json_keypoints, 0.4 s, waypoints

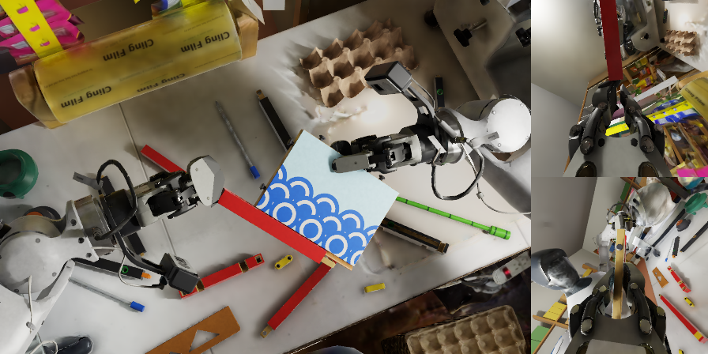R 399 -186 314, 9 98 16, 46 11 -88, 13. L 442 -26 339, 6 -99 -10, 51 12 -85, 0. Camera 200 2 1063, 28 -12 -95, -39 -92 0
{"right": {"points": [388.0, -303.5, 294.0, 390.9, -187.4, 328.3, 406.3, -183.9, 299.3]}, "left": {"points": [434.9, 92.7, 351.7, 447.5, -25.2, 330.7, 437.3, -27.7, 347.7]}}

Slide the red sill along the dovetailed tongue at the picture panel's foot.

{"right": {"points": [389.6, -303.5, 293.6, 394.4, -186.8, 322.7, 403.7, -184.5, 305.1]}, "left": {"points": [432.5, 88.0, 349.7, 443.3, -30.1, 328.7, 433.1, -32.4, 345.7]}}
